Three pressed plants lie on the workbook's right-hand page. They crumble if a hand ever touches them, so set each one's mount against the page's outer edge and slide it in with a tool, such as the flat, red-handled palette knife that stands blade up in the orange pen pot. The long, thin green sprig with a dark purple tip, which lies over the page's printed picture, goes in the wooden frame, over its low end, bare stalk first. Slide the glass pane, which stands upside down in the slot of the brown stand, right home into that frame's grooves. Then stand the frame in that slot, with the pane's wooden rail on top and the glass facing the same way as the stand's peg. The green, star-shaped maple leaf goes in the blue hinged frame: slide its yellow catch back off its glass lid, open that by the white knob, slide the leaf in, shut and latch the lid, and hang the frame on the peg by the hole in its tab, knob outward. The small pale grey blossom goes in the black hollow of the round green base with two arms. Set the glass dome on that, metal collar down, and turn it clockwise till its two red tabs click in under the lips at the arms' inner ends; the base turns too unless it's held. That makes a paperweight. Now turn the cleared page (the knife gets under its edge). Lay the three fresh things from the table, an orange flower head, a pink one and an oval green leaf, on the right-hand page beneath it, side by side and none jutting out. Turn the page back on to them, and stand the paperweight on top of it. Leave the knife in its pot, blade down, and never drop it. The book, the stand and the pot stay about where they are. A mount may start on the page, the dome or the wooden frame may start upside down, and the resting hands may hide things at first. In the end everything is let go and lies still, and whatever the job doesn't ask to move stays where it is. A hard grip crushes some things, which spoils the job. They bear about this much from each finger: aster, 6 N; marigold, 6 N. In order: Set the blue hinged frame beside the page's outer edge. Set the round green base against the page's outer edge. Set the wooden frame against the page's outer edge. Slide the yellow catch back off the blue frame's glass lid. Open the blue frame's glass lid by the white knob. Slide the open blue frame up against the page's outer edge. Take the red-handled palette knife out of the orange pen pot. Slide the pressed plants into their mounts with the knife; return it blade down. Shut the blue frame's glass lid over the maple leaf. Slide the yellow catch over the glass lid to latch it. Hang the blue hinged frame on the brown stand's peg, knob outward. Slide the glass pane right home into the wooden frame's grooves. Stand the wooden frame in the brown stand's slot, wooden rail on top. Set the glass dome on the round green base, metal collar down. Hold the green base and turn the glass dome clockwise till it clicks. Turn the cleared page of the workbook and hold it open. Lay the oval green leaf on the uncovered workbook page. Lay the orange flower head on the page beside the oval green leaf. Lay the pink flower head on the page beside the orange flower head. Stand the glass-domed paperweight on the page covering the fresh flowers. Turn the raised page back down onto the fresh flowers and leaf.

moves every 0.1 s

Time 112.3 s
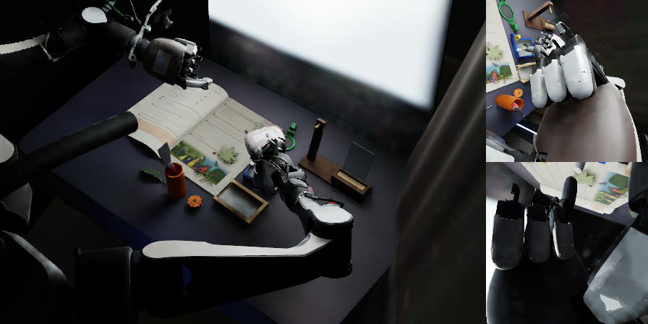C551 R508761453457590505511511401058 L469711489528594521581489442088

R506498519491496489490
R506498520492498488493
R502498519493500489490
R501498518493502488492
R501498519495505485494
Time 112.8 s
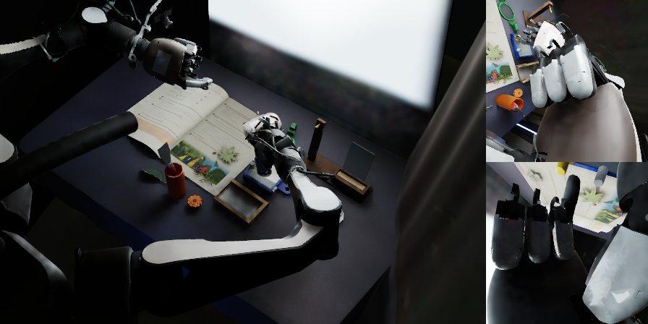C551 R512761460475596490511493401045 L469711489528594521581489442088

R502497520498506482500
R499497516500503487500
R496498514501503489500
R498499512502505491500
R500500511502505490500
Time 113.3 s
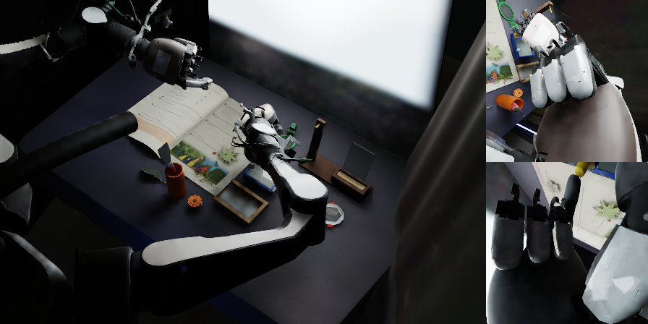C551 R514761466493599492501492400044 L469711489528594521581489442088

R498500507501503494500
R497500506502502495500
R499500507504503494500
R501501508504504492500
R499502507503504492500
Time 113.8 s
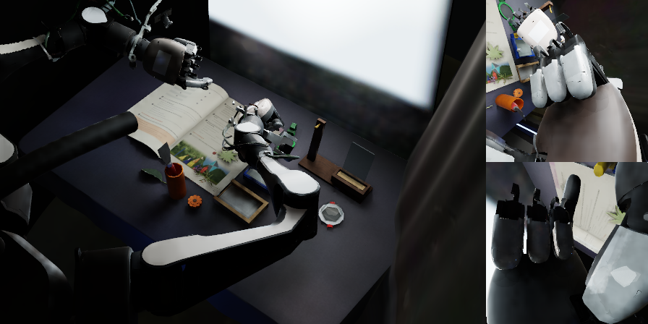C551 R515759470506600498492499400044 L469711489528594521581489442088

R497502505502502496500
R496502502
R498501501
hold
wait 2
R500506501
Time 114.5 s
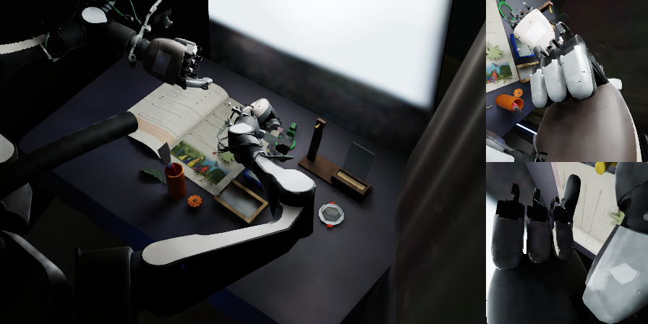C551 R514760471508600499491500400044 L469711489528594521581489442088

R501511502
R501513501
R500511500
R499506501
R499506501
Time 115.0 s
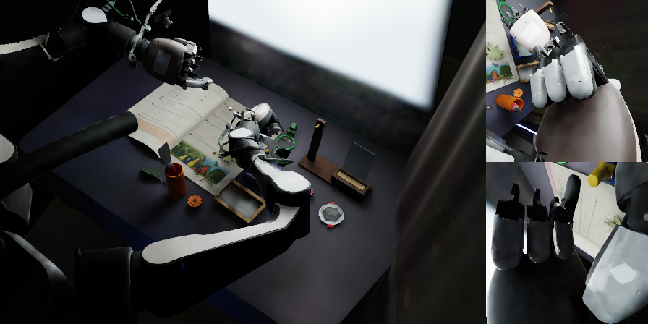C551 R515764471508600499491500400044 L469711489528594521581489442088

R499507501
R499508500
R499509500
R499505500
R499502500
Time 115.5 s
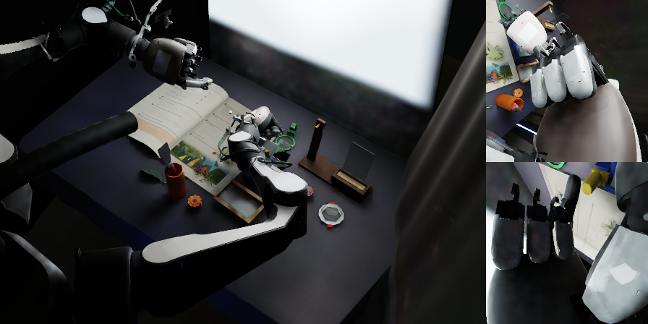C551 R515767471508600499491500400044 L469711489528594521581489442088

hold
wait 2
R501500501500500500489
R501500502500500500489
R501500502500500500463
R500500501500500500467
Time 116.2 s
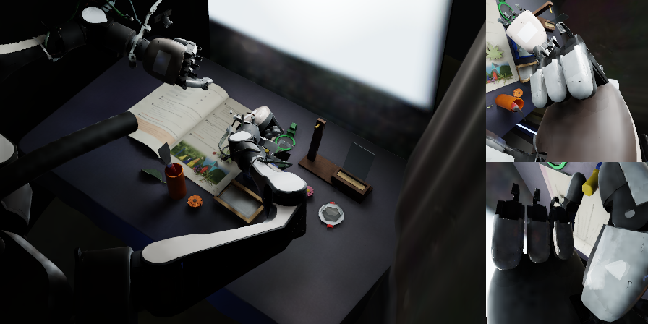C551 R515768472508600499491500400015 L469711489528594521581489442088

R500500500500500500483
R500500500500500500495
R500500500500500500495
R500500500500500500495
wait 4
R502500502
R503500505
R503500504
